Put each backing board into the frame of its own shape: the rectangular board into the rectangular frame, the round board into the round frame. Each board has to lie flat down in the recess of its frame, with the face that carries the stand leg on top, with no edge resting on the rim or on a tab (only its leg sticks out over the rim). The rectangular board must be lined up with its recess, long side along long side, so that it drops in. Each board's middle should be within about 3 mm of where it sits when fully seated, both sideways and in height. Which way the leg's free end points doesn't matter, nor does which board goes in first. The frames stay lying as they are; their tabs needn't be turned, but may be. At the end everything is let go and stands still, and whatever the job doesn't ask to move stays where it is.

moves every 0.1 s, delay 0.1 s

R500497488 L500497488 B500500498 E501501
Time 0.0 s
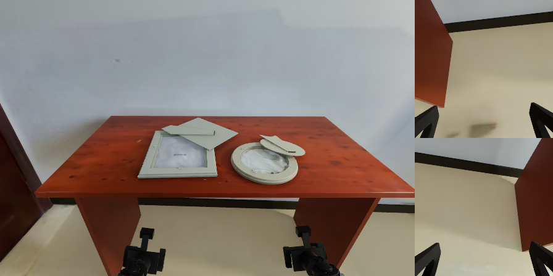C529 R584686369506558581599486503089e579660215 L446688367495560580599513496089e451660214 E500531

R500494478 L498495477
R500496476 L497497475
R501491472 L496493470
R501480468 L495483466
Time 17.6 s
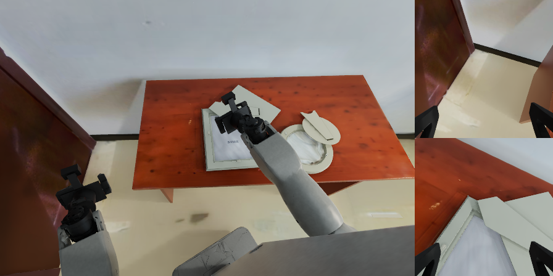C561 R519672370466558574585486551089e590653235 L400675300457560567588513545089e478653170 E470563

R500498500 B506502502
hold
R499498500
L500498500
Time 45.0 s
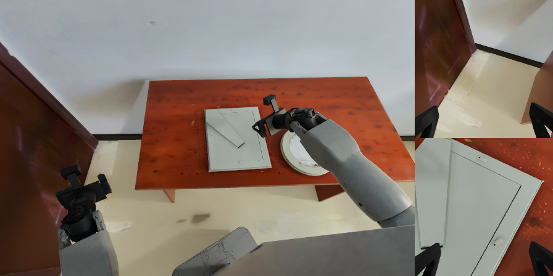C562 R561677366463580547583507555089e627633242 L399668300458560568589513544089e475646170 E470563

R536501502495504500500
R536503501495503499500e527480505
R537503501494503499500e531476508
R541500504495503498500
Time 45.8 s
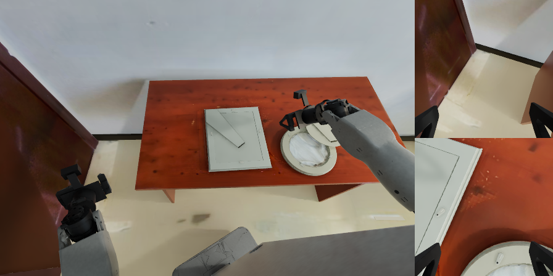C562 R589680367466586538588515544089e643621245 L399668300458560568589513544089e475646170 E470563

R541502506496504498500
R537504504495503499500e523474510
R535507501495503499500e526469513 L500498501
R541506503495503498500
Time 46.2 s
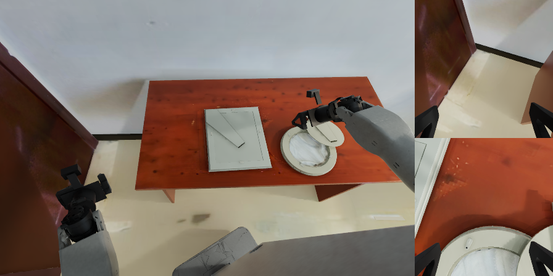C562 R603682369468588535591517539089e651613249 L399668300458560568589513544089e475646170 E470563

R542504505496503498500
R538505504495503499500e518473514 L500498500
R536507503495504499500e519470516
R537506504495503498500
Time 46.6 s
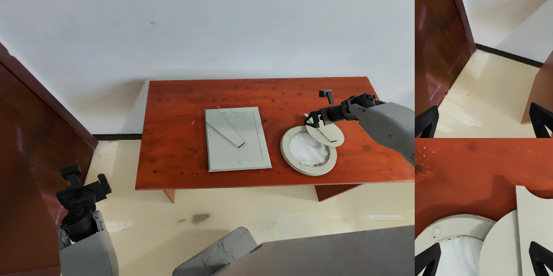C562 R618685370471591530592519533089e657605253 L399668300458560568589513544089e475646170 E470563

R525502504498502498500 L499498500
R518501503498502499500e511478512
R515502501e512474514
R521503501497501498500
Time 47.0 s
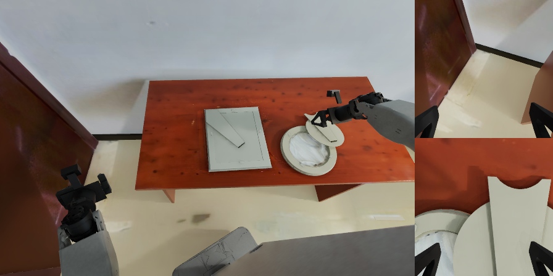C562 R626687371472592528593520530089e662598257 L399668300458560568589513544089e475646170 E470563

R519500504 L500498500
R511500503e506482511
R508500501499501500500e507480512
R510499502
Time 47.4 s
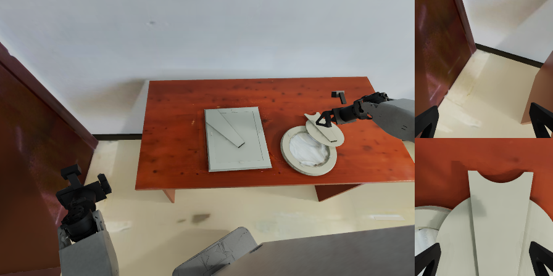C562 R631688372473592526594520528089e664592261 L399668300458560568589513544089e475646170 E470563

R511498504
R508499502499501500500
R507500501e504484510
R504499501e504484510
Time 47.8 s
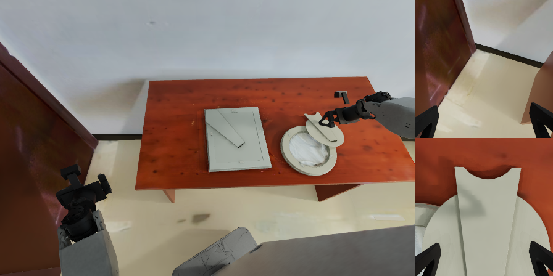C562 R634689372473593526594520526089e666588263 L399668300458560568589513544089e475646170 E470563

R503495502
R503496502
hold
hold
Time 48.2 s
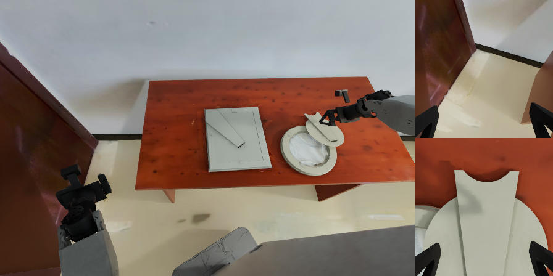C562 R635688373474593526594519527089e666586265 L399668300458560568589513544089e475646170 E470563

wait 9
R500498500
R499498500
hold
R500498501
R500498500
R500498500
R499498500
R499498500
R500498501
R500498501
R500498500
R500501499
R499504499
R499504499
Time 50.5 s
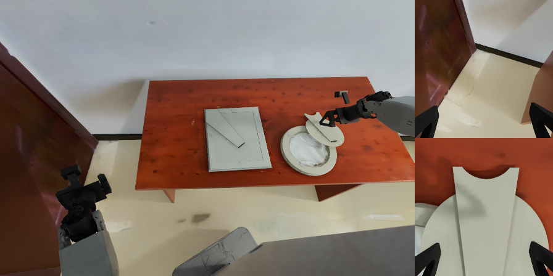C562 R635690372474593525595519527089e666586265 L399668300458560568589513544089e475646170 E470563

R499503501e501492507
R499504501e501491508
R501502500499500499500
R501500503
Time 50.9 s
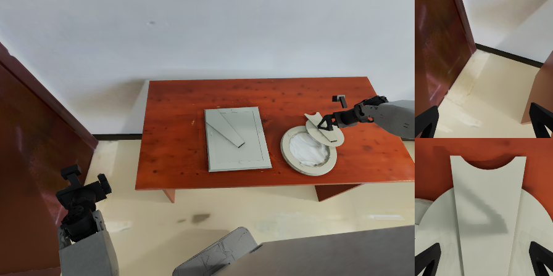C562 R635693370475594525595519526089e666585266 L399668300458560568589513544089e475646170 E470563

R499502503
R499502502
R499503500500501499500e501492507
R499504501e501492507
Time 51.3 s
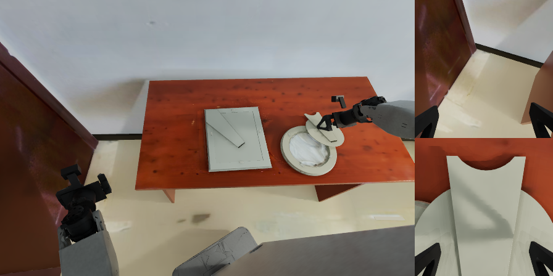C562 R634695371475593525595519525089e666585268 L399668300458560568589513544089e475646170 E470563

R499502501
R499499505
R499502503
R500503501
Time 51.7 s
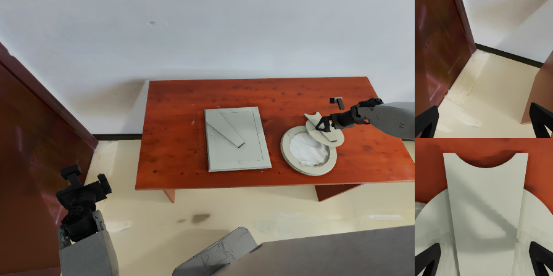C562 R634696371476594525595518525089e666585269 L399668300458560568589513544089e475646170 E470563

R500504499e500495504
R499503500e500495505
R500500500
R500500500
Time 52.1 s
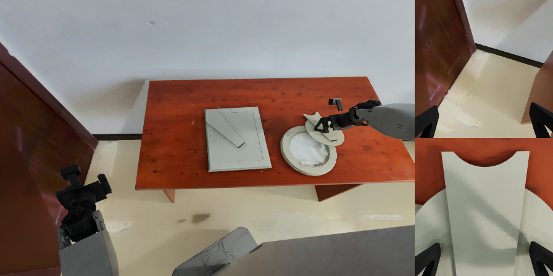C562 R633698371475593526595518525089e665584270 L399668300458560568589513544089e475646170 E470563

hold
hold
R501500499500500500460
R501500499500500500460
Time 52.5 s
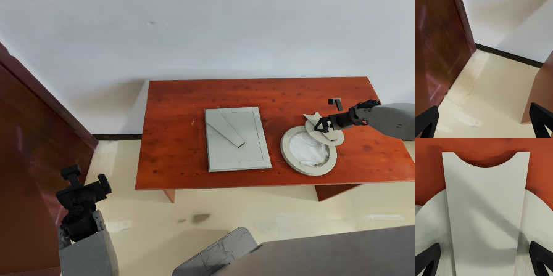C562 R633698371475593526595518526075e665584270 L399668300458560568589513544089e475646170 E470563

R501500499500500500460
R500499499500500500460
R500499499500500500460
R500499499500500500460
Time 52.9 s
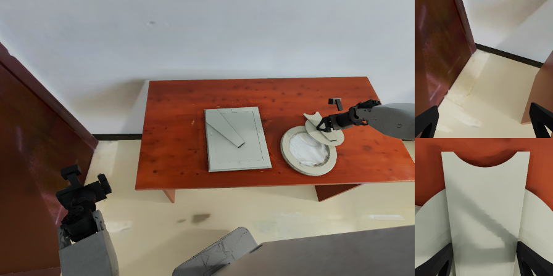C562 R633698371475593526595518525064e665584270 L399668300458560568589513544089e475646170 E470563

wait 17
L500498500
hold
hold
hold
hold
hold
hold
hold
R501495497502501501490
R501492495505501502490
R502489492509502503490
R502486492512503505490
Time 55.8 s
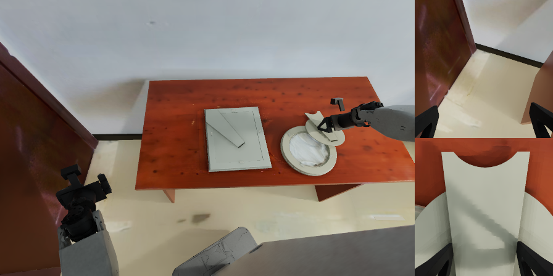C562 R634695371474590536595517525064e667584264 L399668300458560568589513544089e475646170 E470563

R502486492514503506490
R503488492515504505490e501517454
R504490491515504505490e496526450
R502488494517504507490e491529450
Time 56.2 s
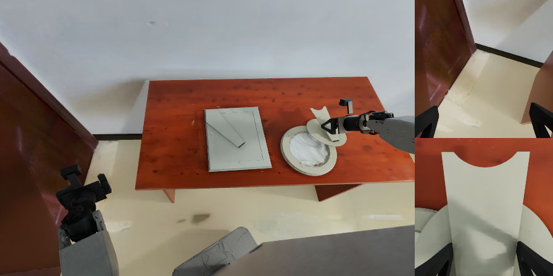C562 R636691370472581551595517525064e668587252 L399668300458560568589513544089e475646170 E470563

R502484496519504507490e489527452
R503484495519504506490e487525455
R503483494518504506490
R503483494517504506490
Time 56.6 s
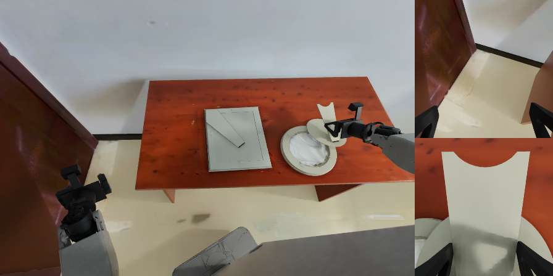C562 R637686368470562572595518524064e664597236 L399668300458560568589513544089e475646170 E470563

R500480492516502505490e481522463
R497475493516501504490e477525462
R485474488513500503490e478521462
R474478481508499502490e481514464
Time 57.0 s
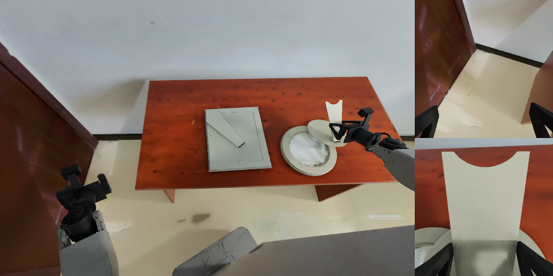C562 R636679365469547583595516526063e658604223 L399668300458560568589513544089e475646170 E470563

R474482483505498501490
R478486481504499499490
R480486480504501497490e479510468
R484489486503500499490e474517473
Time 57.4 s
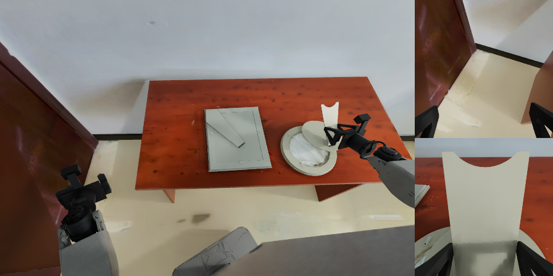C562 R626675357468543585595512529063e651608212 L399668300458560568589513544089e475646170 E470563

R482497483502500500490e471518472
R480498483502500499490
R481496485502499498490
R490493492e482508486
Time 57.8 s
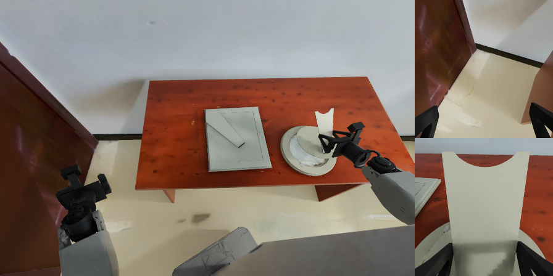C562 R617676350469542585595511530063e643613202 L399668300458560568589513544089e475646170 E470563

R495495494502500498490e477512485
R494498494502501498490
R487499493502499499490
R493495496502499498490e483508491
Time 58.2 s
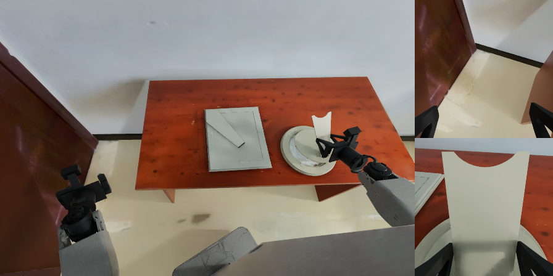C562 R614677346470543585595506531063e636617197 L399668300458560568589513544089e475646170 E470563

R498493498503499498490e479510491
R496496497502500499490 L500498500
R491498496
R494495498502499499490e484506494
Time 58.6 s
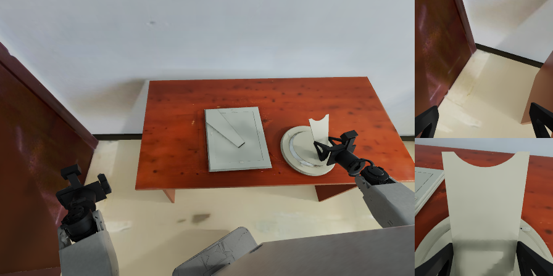C562 R612678343470542585595504531063e631619194 L399668301458560568589513544089e475646170 E470563

R499494500e481509494
R499495501
R497496501
R500494503
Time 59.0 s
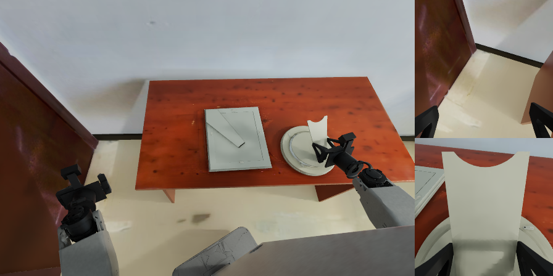C562 R612679342471542586595503531063e627621192 L399668301458560568589513544089e475646170 E470563

R502493504
R501493504
R500494503
R500495503
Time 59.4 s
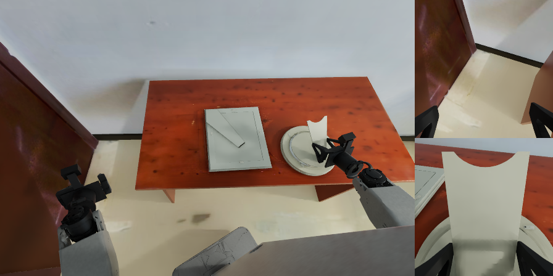C562 R612678343471542586595503531063e627621192 L399668301458560568589513544089e475646170 E470563

R500496502
R500497501
hold
hold
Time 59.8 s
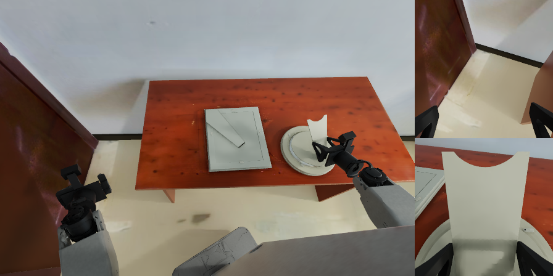C562 R612677344471541587595502531063e626622193 L399668301458560568589513544089e475646170 E470563

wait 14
R500503501501500500490
R499507501502501501490
R499510502504501503490e479512501
R499512500505501503490e474514500
R500513498507502504490
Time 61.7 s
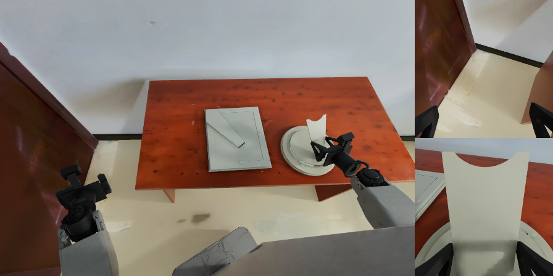C562 R611679345469535589595503532063e623624194 L399668301458560568589513544089e475646170 E470563

R501513497507501504490
R501509498505500503490
R500503500503500501490e486506501
R498498502501499500490e488505502
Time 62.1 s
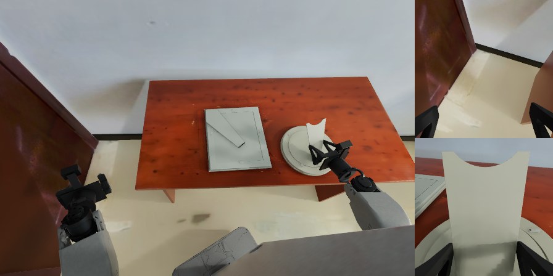C562 R612683344468527591595503532063e617628194 L399668300458560568589513544089e475646170 E470563

R497500503498500500490
R496501506493499498490
R495500508490499496490
R495501511488498495490
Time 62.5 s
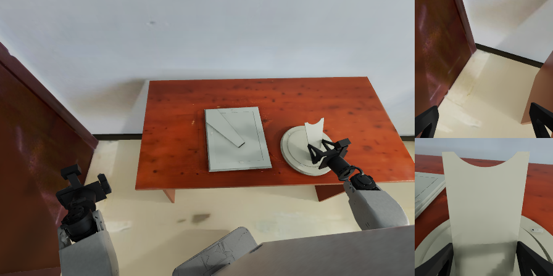C562 R611684345469535588595504532063e616629196 L399668301458560568589513544089e475646170 E470563

R496504511486499494490e508501515
R497507511484499494490e507503518
R496507511484500495490
R498508509484500494490
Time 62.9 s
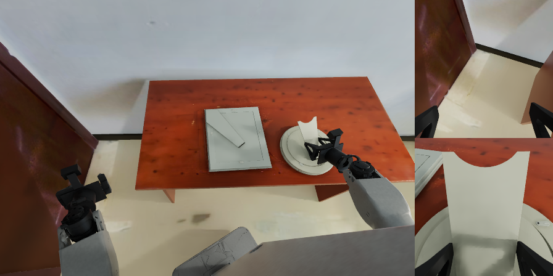C562 R610689349472559576595504532063e621629202 L399668300458560568589513544089e475646170 E470563

R499508507486499494490
R500503505492499497490
R502503502494500498490
R503506499493501498490
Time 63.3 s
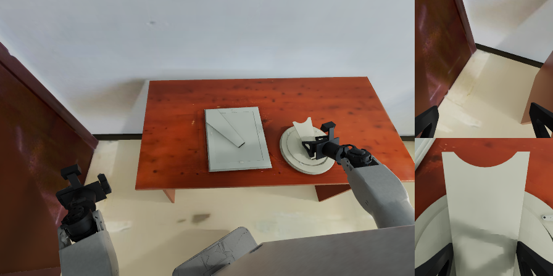C562 R609691350474568569595504532063e624630207 L399668300458560568589513544089e475646170 E470563

R503506499493501497490
R504503498495500498490
R505504496496500498490
R504503496497500498490
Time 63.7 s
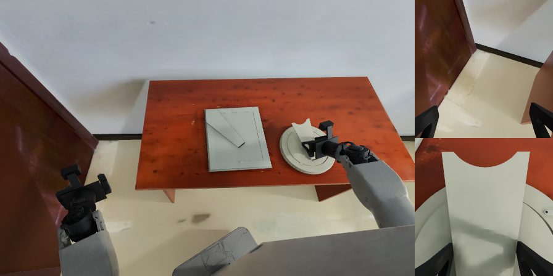C562 R610692350476573564595504531063e625630209 L399668300458560568589513544089e475646170 E470563

R504503497
R505503496498501498490
R505503496
R504503497
